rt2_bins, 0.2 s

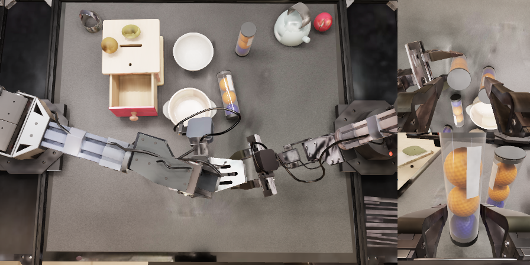R -110 -65 86, -26 89 -37, 96 26 -3, 41. L -123 -30 199, 6 -24 -97, -9 97 -24, 61. Camera -155 9 943, 18 0 -98, 0 -100 0

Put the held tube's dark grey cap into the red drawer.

0 128 128 128 128 128 128 255 127 128 128 128 128 128 10
